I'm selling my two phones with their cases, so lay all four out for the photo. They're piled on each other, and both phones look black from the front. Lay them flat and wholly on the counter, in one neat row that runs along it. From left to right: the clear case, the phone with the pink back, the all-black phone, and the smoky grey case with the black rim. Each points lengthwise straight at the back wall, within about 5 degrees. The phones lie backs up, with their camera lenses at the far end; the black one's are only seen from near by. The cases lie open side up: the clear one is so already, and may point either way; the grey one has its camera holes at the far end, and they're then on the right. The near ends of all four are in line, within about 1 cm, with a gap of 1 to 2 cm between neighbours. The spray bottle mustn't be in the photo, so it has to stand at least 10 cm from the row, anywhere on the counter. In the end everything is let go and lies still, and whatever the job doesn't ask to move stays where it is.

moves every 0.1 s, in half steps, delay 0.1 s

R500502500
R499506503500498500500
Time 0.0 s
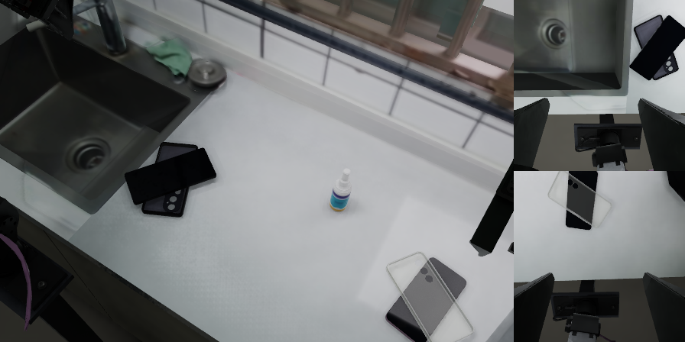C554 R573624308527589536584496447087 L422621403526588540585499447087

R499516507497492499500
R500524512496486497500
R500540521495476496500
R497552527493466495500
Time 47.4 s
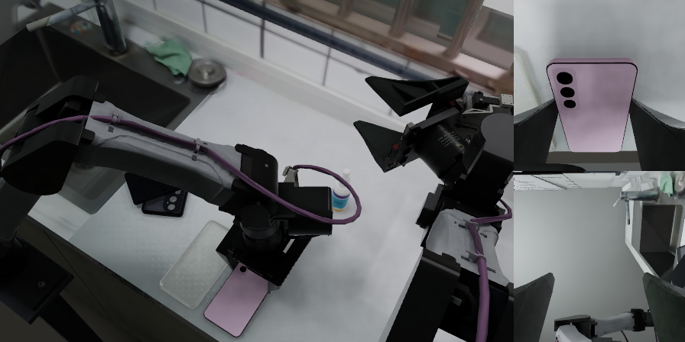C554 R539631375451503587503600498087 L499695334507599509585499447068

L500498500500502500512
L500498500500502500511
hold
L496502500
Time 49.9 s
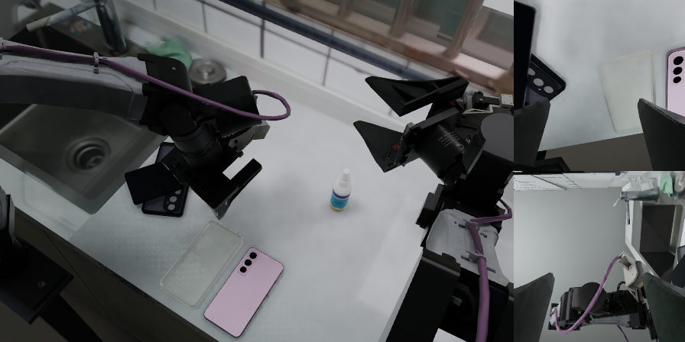C554 R539631375451503587503600498087 L477678363519597514569497428086

L443492550504526500500
L431492561504526500500
L445492549503522501500
L444494544503524501500
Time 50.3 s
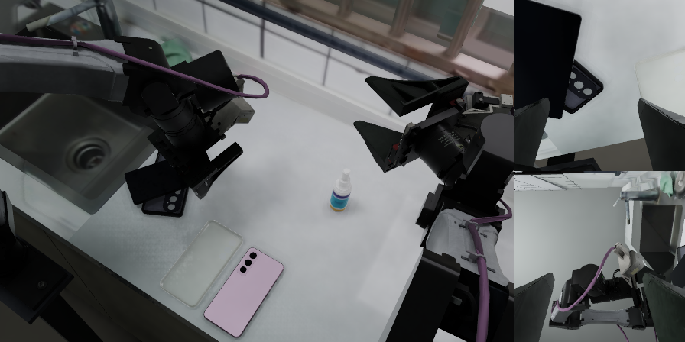C554 R539631375451503587503600498087 L470676373520597515563499422086

L443498545501528502500
L439500547501526502500
L446510539501528502500
L455518527499528503500
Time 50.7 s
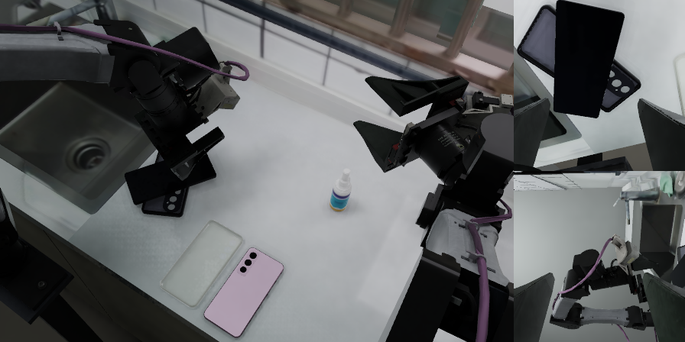C554 R539631375451503587503600498087 L462676382519597516556502417086

L467518514496524502500
L478522501495520503500
L486528492493516504500
L488534486491512505500
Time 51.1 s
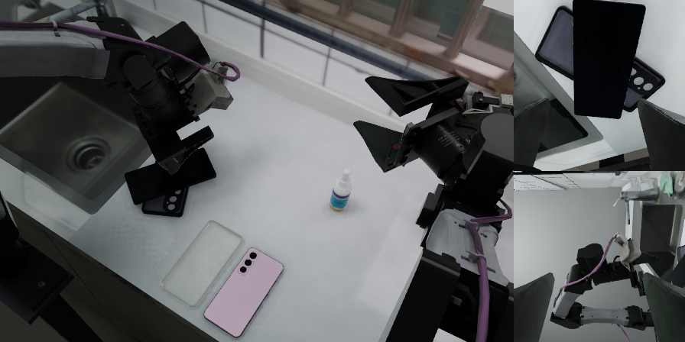C554 R539631375451503587503600498087 L459678386519597515547504412086

L488536486491508505500
L489536483490508508500
L490534482489506506500
L492534482491506505500
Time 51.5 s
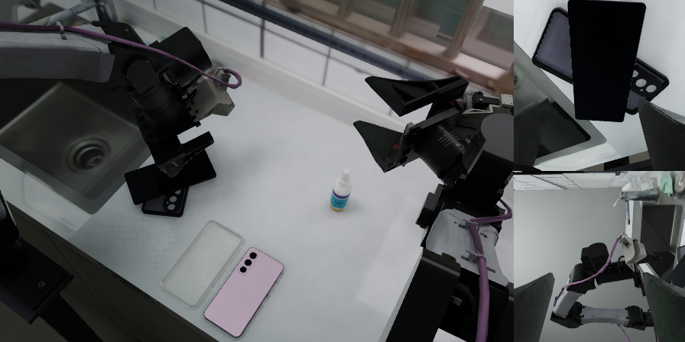C554 R539631375451503587503600498087 L459680386518597513544504411086

L492532482491506505500
L489528481491506505500
L489526481491504505500
L490524482493504504500
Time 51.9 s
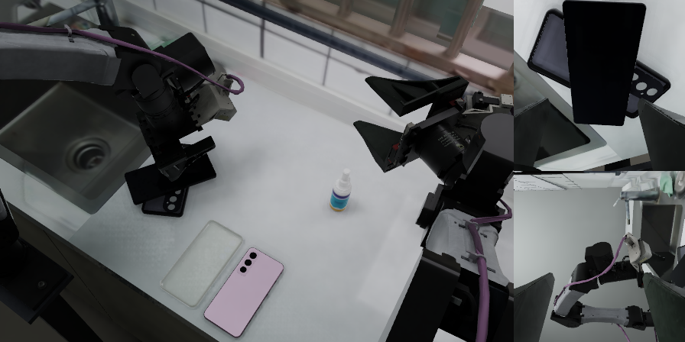C554 R539631375451503587503600498087 L459683385517598512544504410086

L490522482493504504500
L489520483493504504500
L487518484493502504500
L488518486493502504500
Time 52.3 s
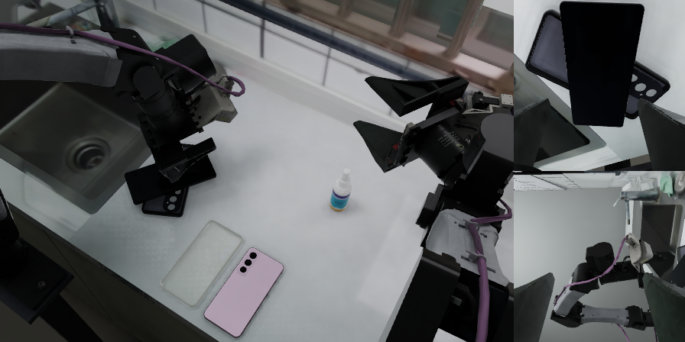C554 R539631375451503587503600498087 L460683385517598512543504410086

L488518486493502504500
L488518486493502504500
L488518486493502504500
L488518486493502504500
L491516487492502502500
L495510491
L497504495
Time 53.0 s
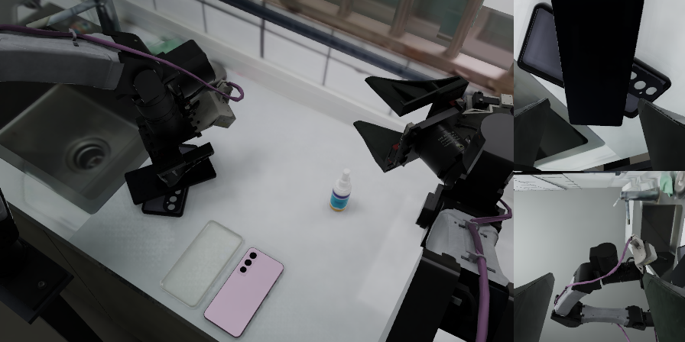C554 R539631375451503587503600498087 L458685383515598509543502410086

hold
hold
hold
hold
hold
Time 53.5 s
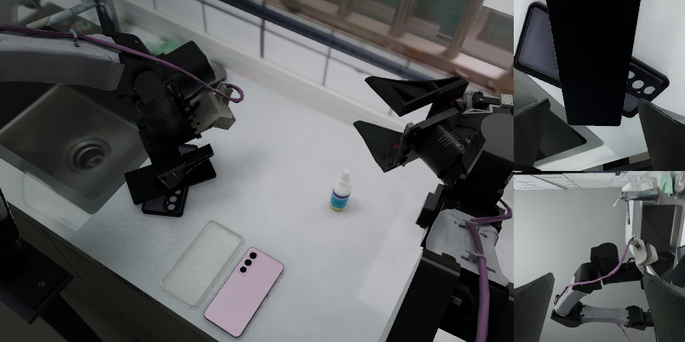C554 R539631375451503587503600498087 L458685383515598508542501409086

hold
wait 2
L501502502
L501506502501500502500
L498518501498502505500
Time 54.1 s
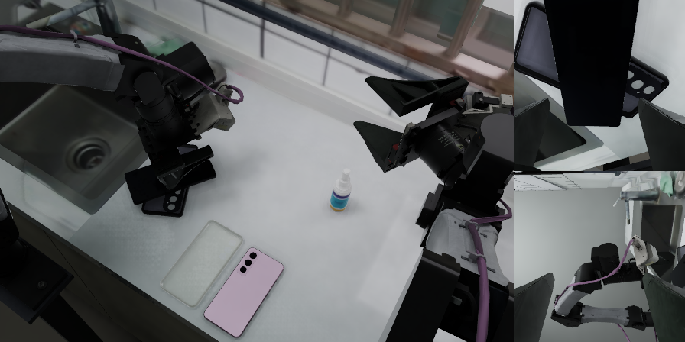C554 R539631375451503587503600498087 L458686383516598508542501409086

L496528500497502506500
L496528500496500509500
L496524500496500509500
L496520502497500506500
